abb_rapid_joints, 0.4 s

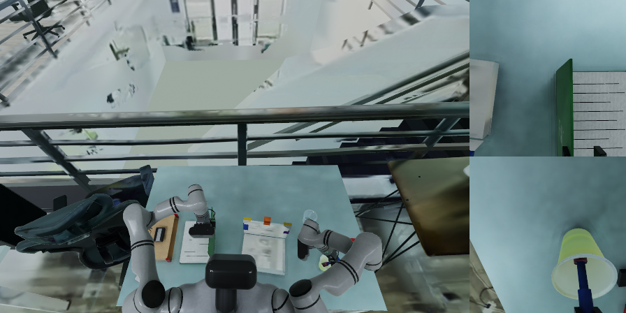R joints 40 55 -149 -107 -116 -93 150, 205 -483 110, -13 -56 -82, 99 -12 -7, 16. L joints -76 -77 123 88 91 100 -70, 313 119 196, 0 0 -100, 0 100 0, 33. Camera -72 -48 1233, 62 4 -78, 2 -100 -3
T_ROB_R: MoveAbsJ [40.3,54.8,-148.7,-106.5,-116.0,-93.3,150.0], vmax, fine, tool0;
T_ROB_R: g_MoveTo 16.0;
T_ROB_L: MoveAbsJ [-75.9,-77.2,123.3,88.4,90.9,100.1,-70.3], vmax, fine, tool0;
T_ROB_L: g_MoveTo 32.7;

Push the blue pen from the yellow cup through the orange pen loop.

T_ROB_R: MoveAbsJ [40.4,54.8,-148.7,-106.6,-116.0,-93.3,150.1], vmax, fine, tool0;
T_ROB_R: g_MoveTo 0.0;
T_ROB_L: MoveAbsJ [-64.6,-69.4,121.8,94.2,91.2,98.2,-63.1], vmax, fine, tool0;
T_ROB_L: g_MoveTo 33.6;
